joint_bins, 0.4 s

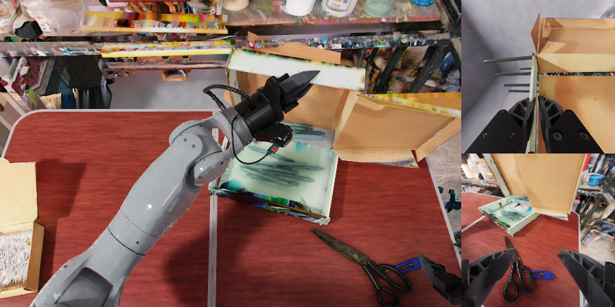R joints -130 -76 151 -121 9 28 71, 250 -416 166, 75 29 -59, 35 -94 -1, 79. L joints 57 -78 -49 -89 61 -17 -4, 529 -156 359, 53 -83 20, 16 -13 -98, 4. Camera 103 -4 835, 48 0 -88, 0 -100 0

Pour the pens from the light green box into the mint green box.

128 128 128 128 128 128 128 255 146 133 133 127 168 132 185 0
